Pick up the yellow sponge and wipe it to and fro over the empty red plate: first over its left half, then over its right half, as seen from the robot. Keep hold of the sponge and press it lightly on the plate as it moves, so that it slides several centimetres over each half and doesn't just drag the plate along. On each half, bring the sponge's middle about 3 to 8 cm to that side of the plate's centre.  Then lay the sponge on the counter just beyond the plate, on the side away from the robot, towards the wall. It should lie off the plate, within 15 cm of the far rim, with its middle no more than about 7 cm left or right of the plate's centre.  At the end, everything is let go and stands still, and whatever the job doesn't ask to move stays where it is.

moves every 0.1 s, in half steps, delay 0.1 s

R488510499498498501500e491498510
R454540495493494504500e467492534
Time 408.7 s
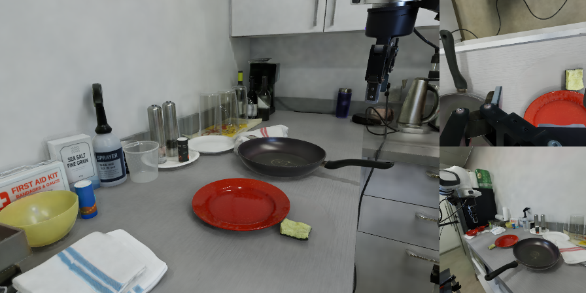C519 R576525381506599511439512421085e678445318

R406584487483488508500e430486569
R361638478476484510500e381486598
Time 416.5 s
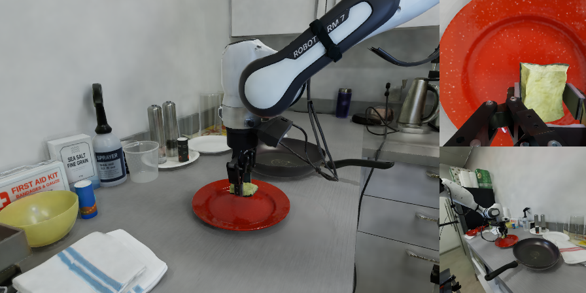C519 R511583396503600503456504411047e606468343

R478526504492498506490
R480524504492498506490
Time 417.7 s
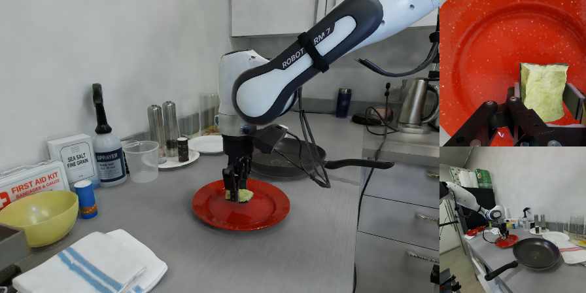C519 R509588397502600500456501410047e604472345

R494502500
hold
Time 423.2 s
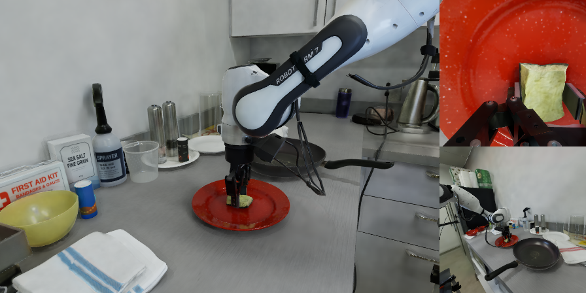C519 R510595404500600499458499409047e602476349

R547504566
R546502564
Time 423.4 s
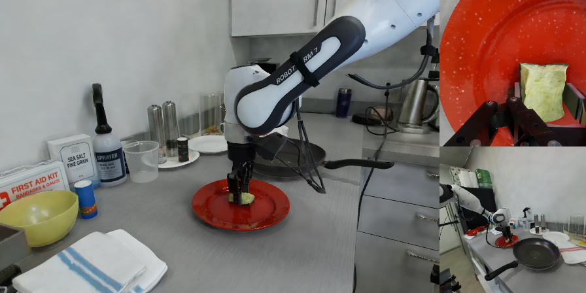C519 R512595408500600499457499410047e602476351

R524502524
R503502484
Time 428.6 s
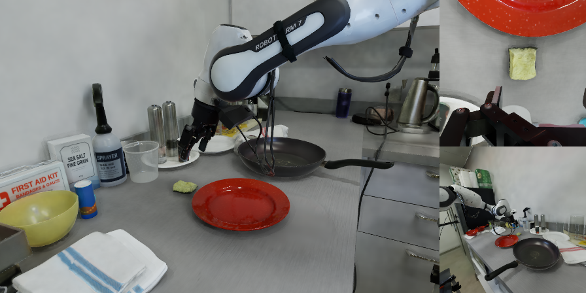C519 R478569418468594513455497411084e599481352

R532502499508496494500
R526500495506498495500
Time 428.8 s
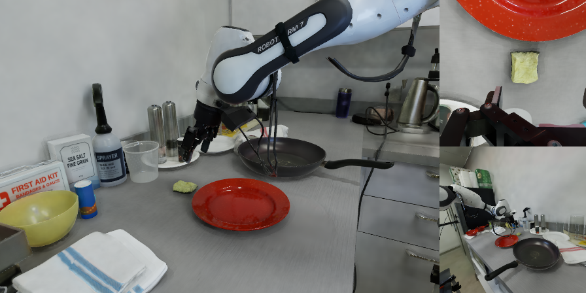C519 R479569418468594514456498410084e600480352

R523504494
R518510495
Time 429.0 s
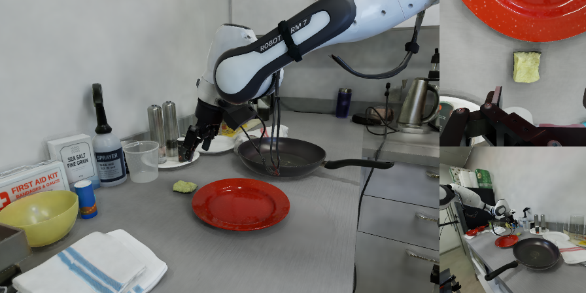C519 R480568418468594515456500410084e600478351

R513512500
R506510502
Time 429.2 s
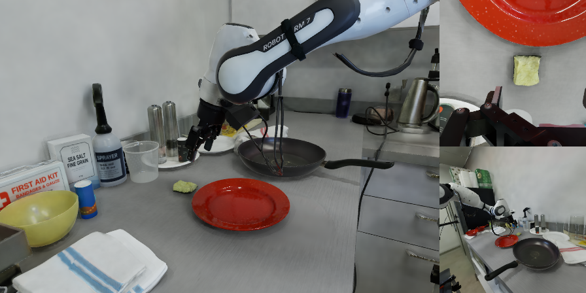C519 R482569417469594515456500410084e601477350

R499506504
R495502503
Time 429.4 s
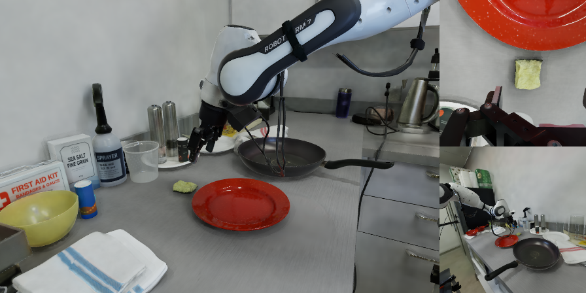C519 R483570417470594515456501410084e601477350

R493498502
R493498502
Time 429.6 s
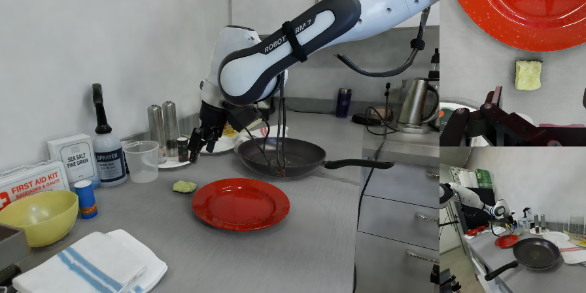C519 R483570417470594515456501410084e601477350

R493498502
R493498502
R493498502
R493500502
R496502501
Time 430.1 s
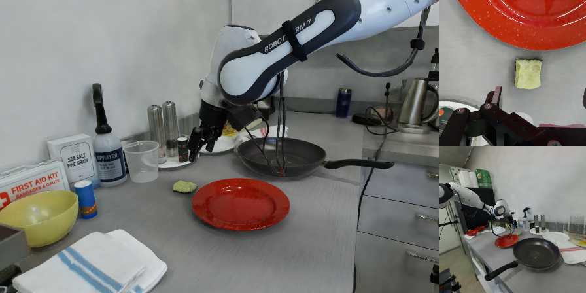C519 R482569417470594515456501410084e601477350

R498504501
R498504501
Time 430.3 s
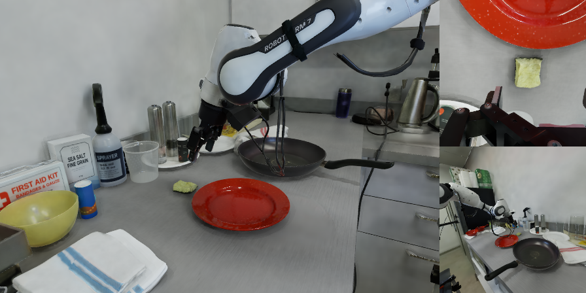C519 R482569417469594516456501410084e601477350

R498504501
R498504501
R498504501
hold
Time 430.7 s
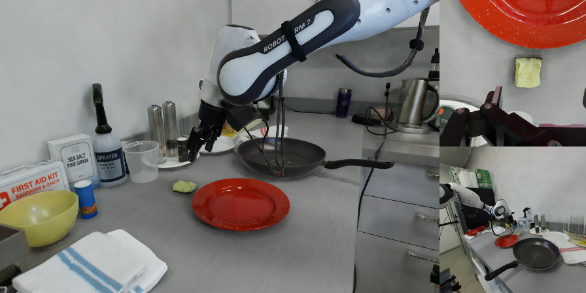C519 R482569417469594516456501410084e601477350

hold
hold
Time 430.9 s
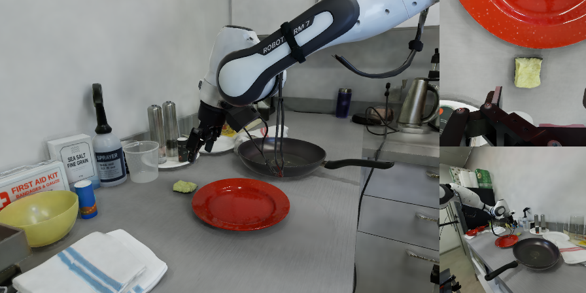C519 R482570418469594516456501410084e601478350

hold
hold
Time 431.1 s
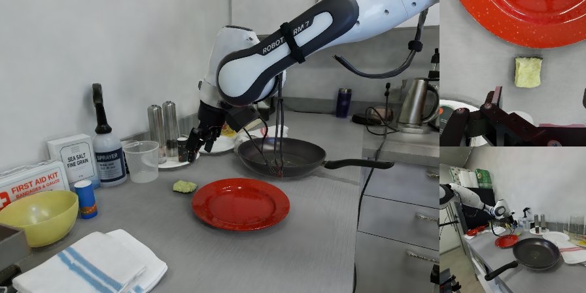C519 R482570418469594516456501410084e601478350

hold
R503500497
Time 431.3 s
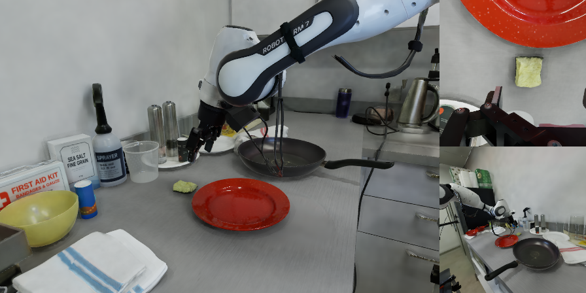C519 R482569418469594516456501410084e601478350

R503500497
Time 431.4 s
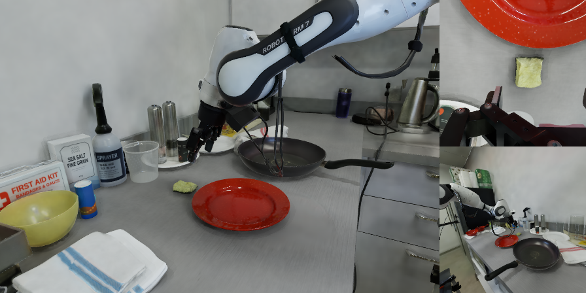C519 R482570418470594516456501410084e601478350

done
